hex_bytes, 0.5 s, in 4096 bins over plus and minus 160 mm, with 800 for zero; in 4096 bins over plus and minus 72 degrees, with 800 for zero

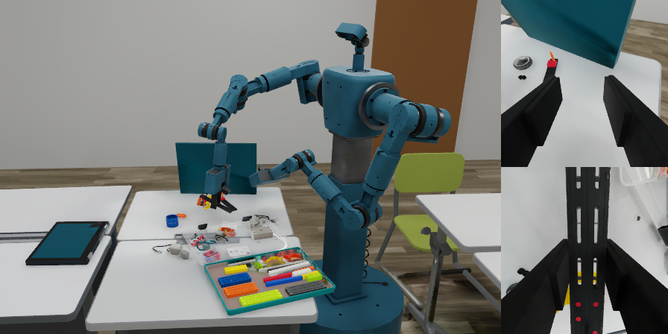R -142 805 1767, -11 99 -1, -37 -5 -93, 24. L 30 753 1873, -41 54 74, 87 0 49, 36. Camera 876, 0 34 94, 100 0 0

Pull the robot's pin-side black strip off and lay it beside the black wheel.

7AE76C91784981F799FFF800800800800800800816
